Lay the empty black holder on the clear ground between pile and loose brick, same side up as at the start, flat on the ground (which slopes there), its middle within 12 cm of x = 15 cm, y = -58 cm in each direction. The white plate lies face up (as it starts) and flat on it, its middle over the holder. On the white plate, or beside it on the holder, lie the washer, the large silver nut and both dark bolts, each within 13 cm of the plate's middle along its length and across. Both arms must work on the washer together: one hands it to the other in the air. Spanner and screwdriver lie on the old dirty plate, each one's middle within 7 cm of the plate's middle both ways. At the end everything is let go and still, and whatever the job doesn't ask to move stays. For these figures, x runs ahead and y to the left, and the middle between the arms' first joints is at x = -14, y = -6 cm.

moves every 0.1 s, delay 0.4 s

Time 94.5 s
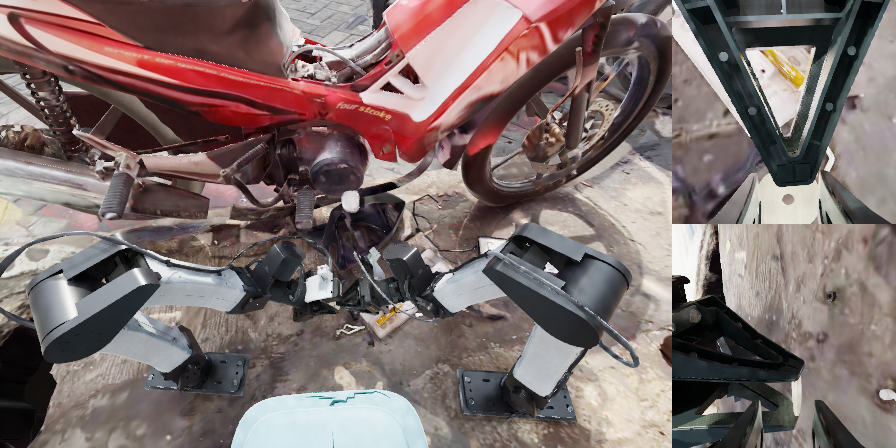C556 R493675312412547497546589503026 L491677311574567497500496400030

R499508502 L501496504
R499508502 L502496504
R499508501 L502496504
R499508502 L501496503
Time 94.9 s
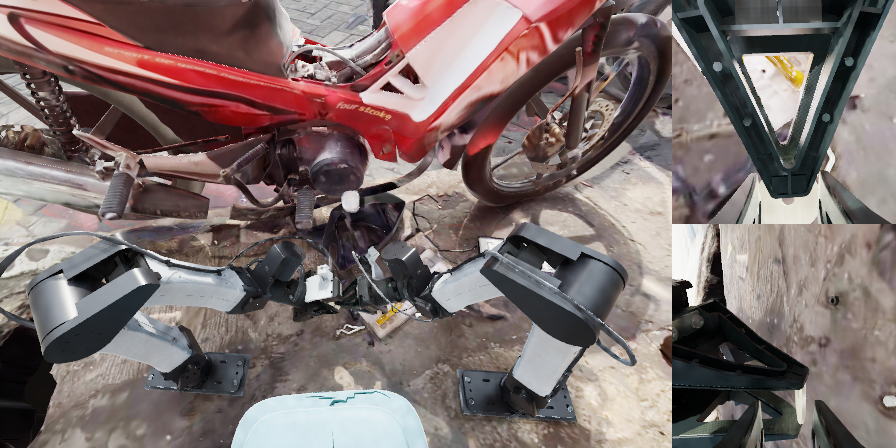C556 R493675313411546498546589503026 L491677311574567498501496400030

R499508501 L501497503
R499508501 L501497503
R499508502 L501498503
R499508502 L501498503
R499508502 L501498503
R499508502 L501498502
R499508502 L501498502
R500507501 L501498502
R500504501 L501497502
L501497502
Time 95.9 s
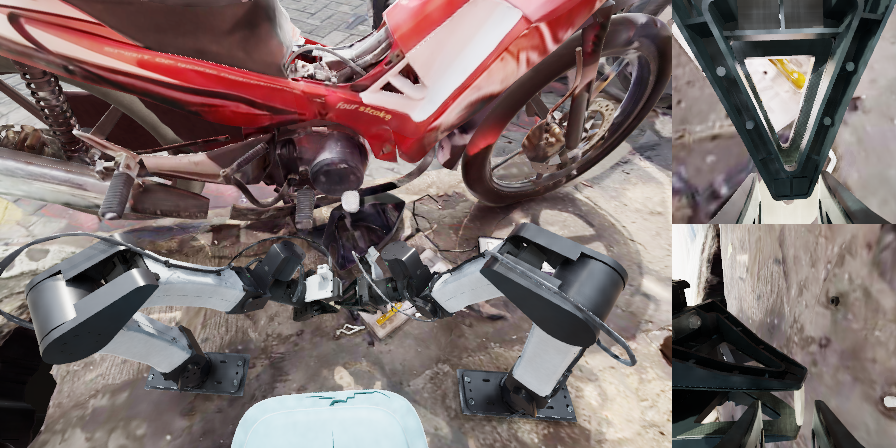C556 R493676313411546498546589503026 L492676311575567498501496400030

L501498502
L501498502
L501499501
L501499501
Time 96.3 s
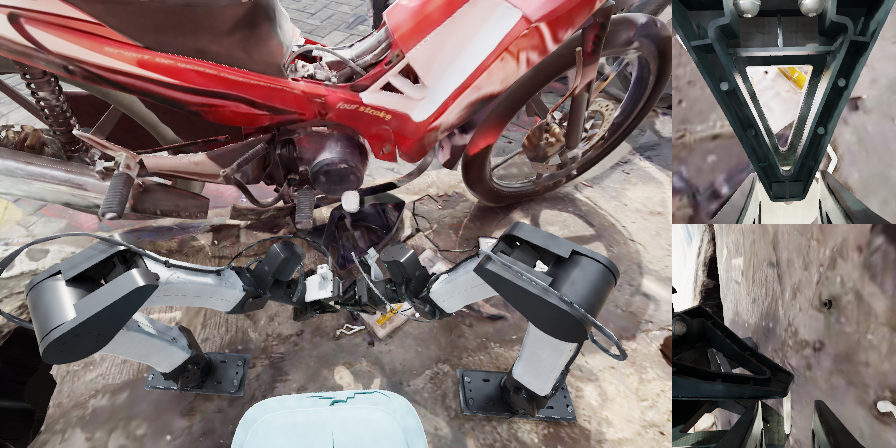C556 R492677313412547499547588502026 L492676311575567498501497400030

L501499501
L501499501
L501499502
L501499502
R500501499499500500473 L501499501
R500501499499500500473
R500501499499500500491 L501499501
L501499502
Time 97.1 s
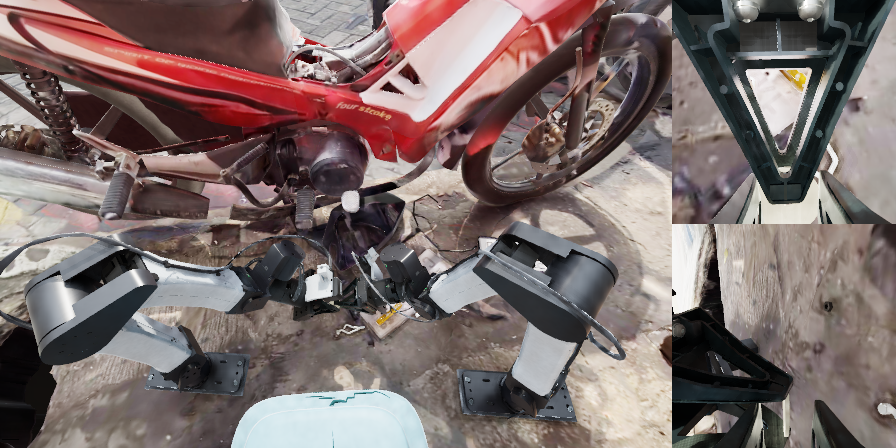C556 R492677314412547500547588502026 L492676311575567499501497400030

L501499501
L501499501
L501499501
L501498501
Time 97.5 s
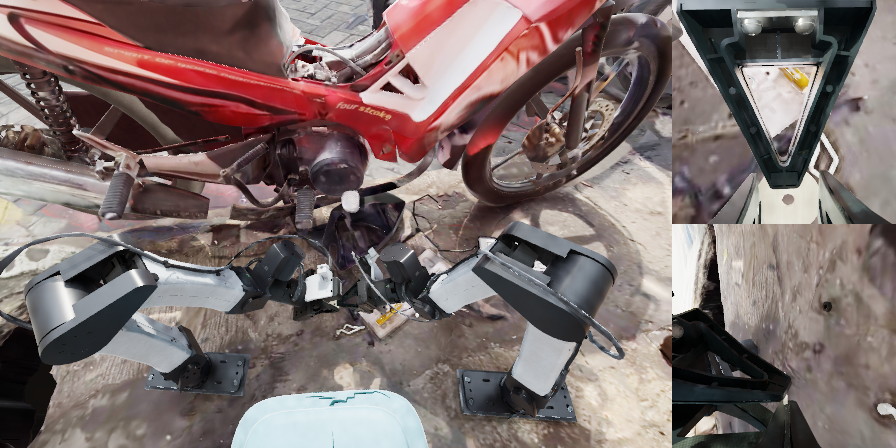C556 R492677314412547500547588502001 L492676311575567499501497400030

L501498501
L501499501
L501499501
L502499501
L502498501
L502498501
L501498501
L501498501
L501498501
L501499501
L502498501
L501499500
L501499501
L501499501
L501499501
L502498500
L502498501
L501498501
L501499501
L501498501
L501498501
L501499501
L502499500
L502498500500500499521
L501499501500500499521
L501499502500500499519
R501500502
R502501503
R502501503
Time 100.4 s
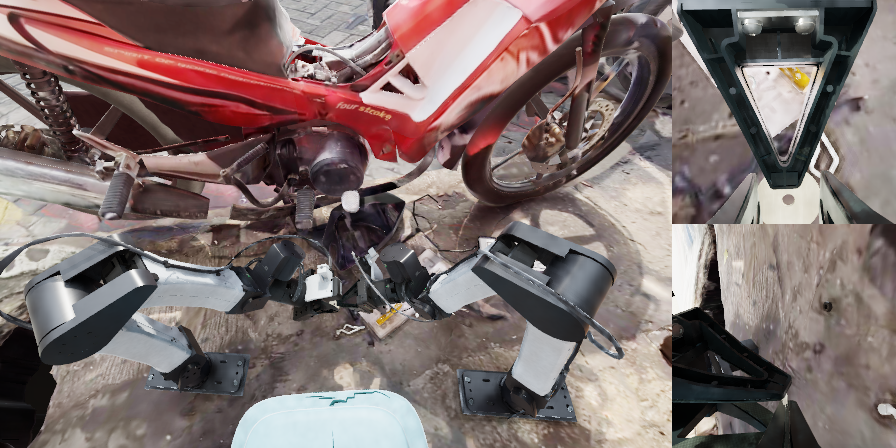C556 R492677313412547499547588502001 L492676311575567499501497400040

R502501503 L497499499
R502501503 L492499499
R507498505499503499500 L484498499
R513495506499503499500 L476499496
R527492512498506497500 L472503491498502502500
R538486519498510497500 L472507487497503503500
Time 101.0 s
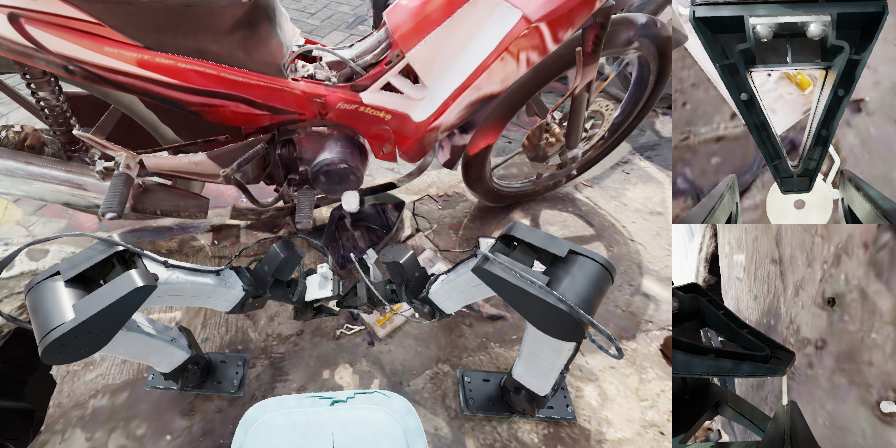C556 R492677313412547498546588504001 L492676312575566500502498400049

R551486533498518495500 L478509486496504503500
R559491540496525492500 L482510486496504503500
R568503547493533489500 L488510487496503503500
R573511551491539486500 L491510487496503503500
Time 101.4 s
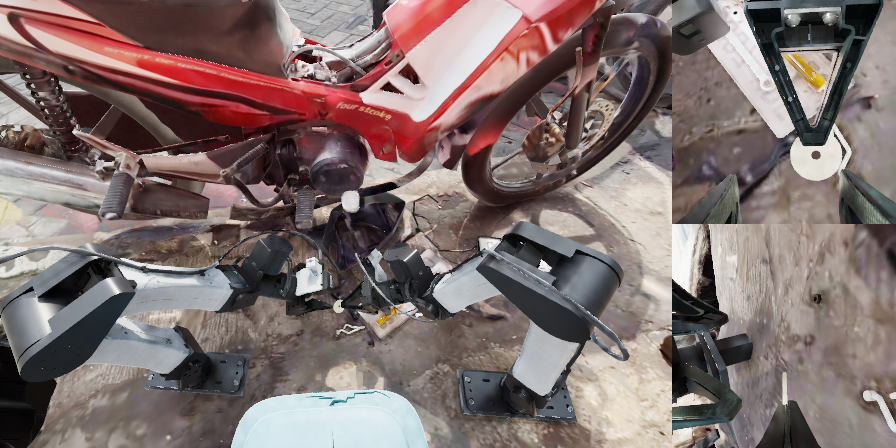C556 R497678314413549499549587500001 L487672315577564504504501400049

R578513553490544486500 L492509488496503502500
R580512553491547487500 L493508489496502502500
R583505552493549489500 L493508489496502502500
R586499551495549491500 L493508490496502502500
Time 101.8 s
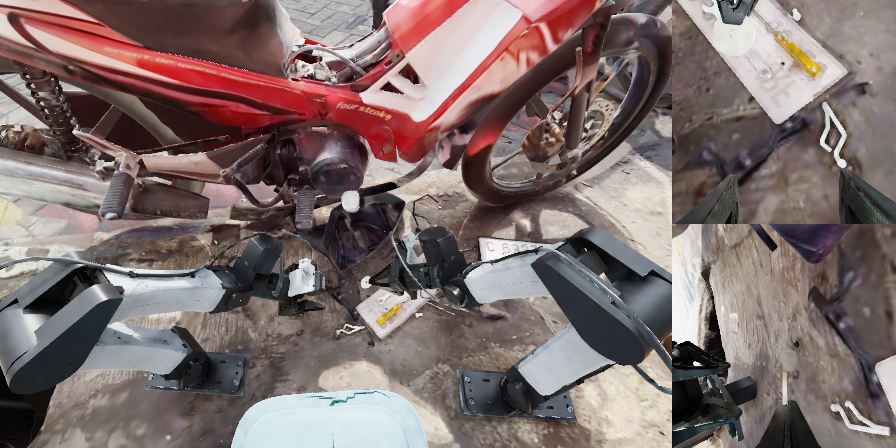C556 R515674327418553520551584485001 L484672314576564503503500400049

R589491550498550492500 L493508490496502502500
R590485550500550493500 L493508490497502502500
R591480547502550494500 L493508490497502502500
R594479544503550495500 L493508490497502502500
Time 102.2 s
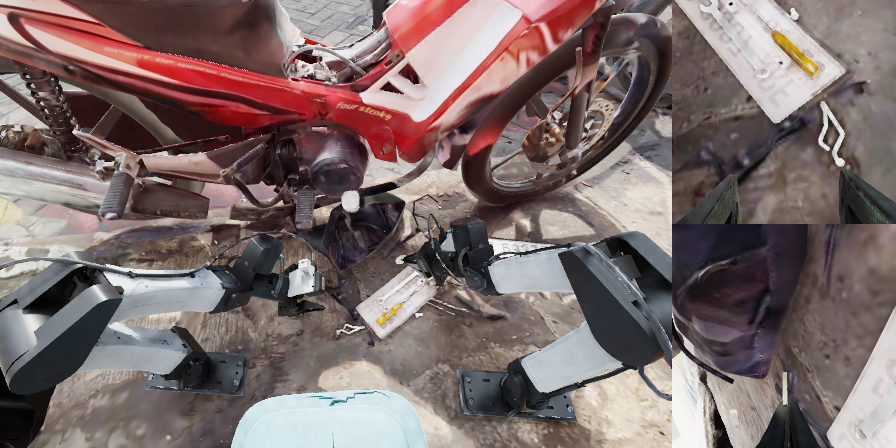C556 R539678343440565547548576456001 L484672314576564502502500400049

R594487533500549495500 L493508490497501502500
R592495525497548495500 L493508490496501502500
R585509513494545495500 L494508490496501502500
R580520503491543495500 L494508491496501502500
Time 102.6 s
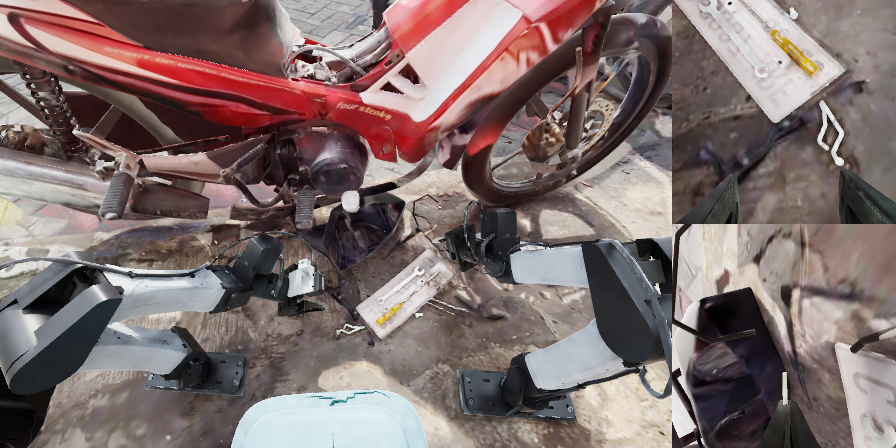C556 R565677356471569566527572436001 L483672314576564502502500400049

R571527494490539495500 L494508491496501502500
R564528492491536495500 L494508491496501502500
R553527491493530495500 L494508491496501502500
R545526491494526495500 L494508491496501502500
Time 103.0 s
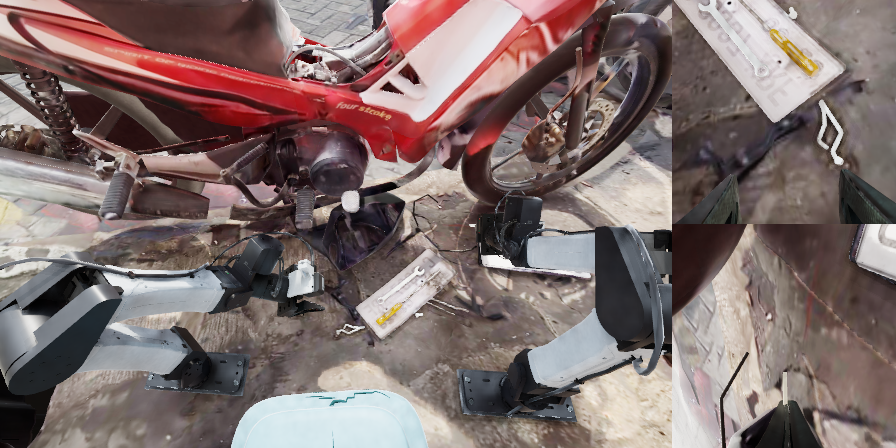C556 R591678364503572570502570428001 L483672314576565502502500400049

R537523492497521495500 L494507491497501502500
R531519495500517494500 L496505493498501502500
R526514498502513494500 L498502496
R521511499503511495500
